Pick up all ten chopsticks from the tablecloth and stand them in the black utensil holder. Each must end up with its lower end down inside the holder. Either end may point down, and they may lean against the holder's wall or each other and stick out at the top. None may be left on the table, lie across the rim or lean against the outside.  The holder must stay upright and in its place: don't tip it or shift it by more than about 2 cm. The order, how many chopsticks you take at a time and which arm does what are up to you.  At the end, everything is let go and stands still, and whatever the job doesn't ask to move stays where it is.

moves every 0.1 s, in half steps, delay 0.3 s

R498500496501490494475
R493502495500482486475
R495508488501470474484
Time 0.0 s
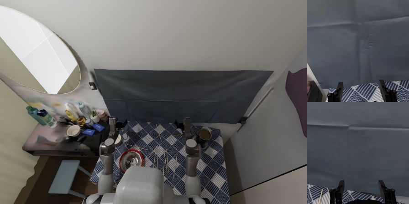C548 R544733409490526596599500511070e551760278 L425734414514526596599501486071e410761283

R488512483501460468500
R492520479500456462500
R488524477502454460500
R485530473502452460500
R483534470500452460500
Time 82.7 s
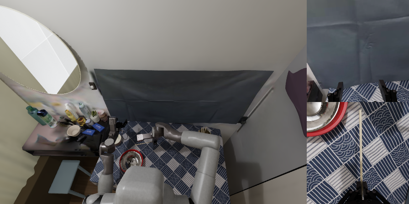C548 R491765379485597519488479597003e566672328 L425734414514526596599501486071e410761283

R617424526514480480498
R615424526512478481498
R620424527512480483498
R619426525514482482498e558494439
R619426525514482480498e558506441
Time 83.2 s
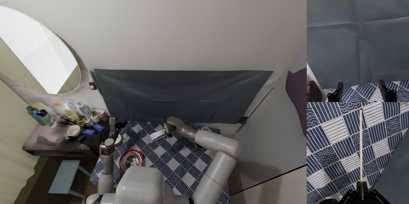C548 R520746385499596529462472588003e578658315 L425734414514526596599501486071e410761283

R615428524512480483498
R615428526512480483498
R621428525512480483498
R621430525514480480498
R625430525516480480498e541532453
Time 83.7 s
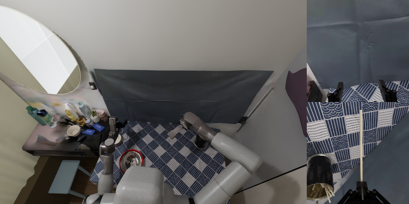C548 R549729391508591540440472575003e591657300 L425734414514526596599501486071e410761283

R625434523516476478498e542542457
R625438525518474478498
R613450520519470474498
R606460515519468472498
R573488504517470474498
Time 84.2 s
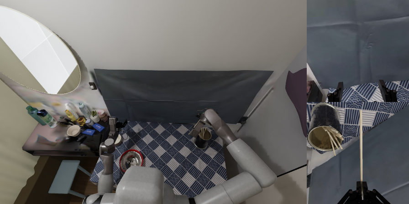C548 R580712397515583553420479556003e601662288 L425734414514526596599501486071e410761283

R546508497516474476498e530566461
R498546484514472476498e528578457
R473574473514474480498
R458594466510472481498
R462596464510474481498
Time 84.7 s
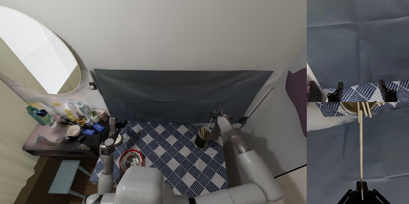C548 R599707400518568571404495529003e608674278 L425734414514526596599501486071e410761283

R466602463508478483498
R468606463508478485498
R479606472505484487498
R487608475499490494498
R494586485
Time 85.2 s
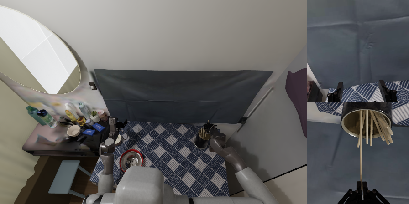C548 R592728394513556582401512508003e611691265 L425734414514526596599501486071e410761283

R499568486
R501534494
R500514498
hold
hold
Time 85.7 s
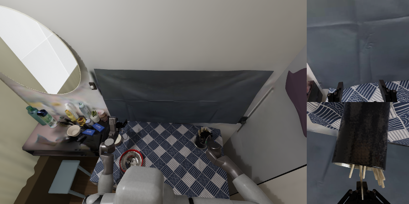C548 R589747390510554584401515501003e611695261 L425734414514526596599501486071e410761283

hold
hold
hold
R502502500500502500520
R502502500500502500520
R500500500500500500515
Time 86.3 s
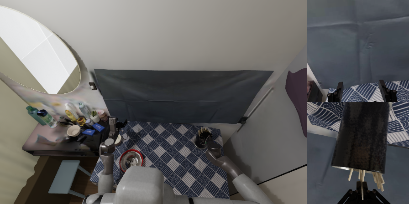C548 R589748390509554583401516501003e611695261 L425734414514526596599501486071e410761283

hold
hold
hold
hold
R500474500
